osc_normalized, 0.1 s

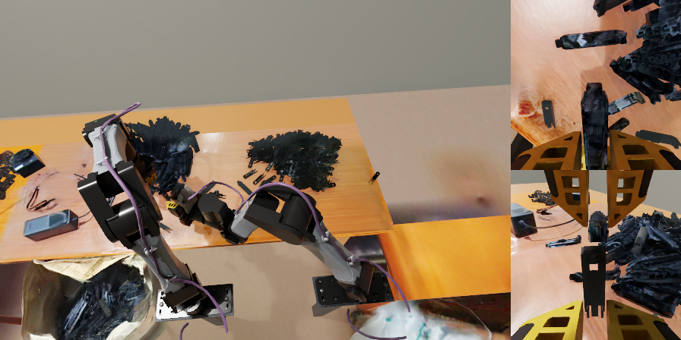R 282 291 70, 48 87 -11, 88 -48 1, 11. L 321 355 113, -4 -7 -100, 87 -49 0, 14. Camera -117 47 826, 54 -3 -84, -7 -100 -2

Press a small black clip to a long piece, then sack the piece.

[0.000, 0.000, 0.000, -0.004, -0.005, 0.004, 1.00, 0.002, -0.003, 0.002, -0.003, -0.005, 0.004, 1.00]
